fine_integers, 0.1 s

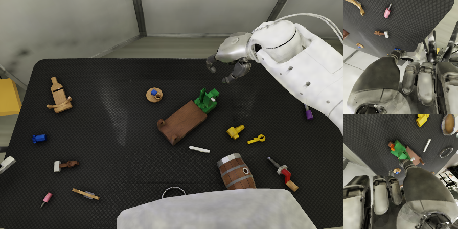R 607 -95 165, -2 8 -100, -78 -62 -3, 36, tips -42 -75 200, -38 -116 199, -18 -77 99, 1 -78 93, 19 -85 82. L 276 557 133, 23 -13 -96, 49 87 0, 18, tips -43 85 194, -44 111 196, -21 74 101, -1 77 95, 18 83 84. Camera 176 52 786, 42 0 -91, 1 -100 0
60680,-9476,16529,-27758,13316,793,3571,-4229,-7489,19982,-3834,-11588,19925,-1847,-7689,9923,126,-7829,9317,1908,-8482,8204,27640,55724,13281,7374,27838,-964,1768,-4335,8488,19361,-4358,11121,19553,-2097,7423,10136,-102,7677,9468,1756,8298,8358

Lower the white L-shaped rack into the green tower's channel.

60689,-9573,17419,-27764,13357,861,3896,-4229,-7489,19982,-3834,-11588,19925,-1847,-7689,9923,126,-7829,9317,1908,-8482,8204,27641,55727,13301,7361,27840,-986,0,-4388,8403,19407,-4361,11125,19554,-2097,7423,10136,-102,7677,9468,1751,8306,8351
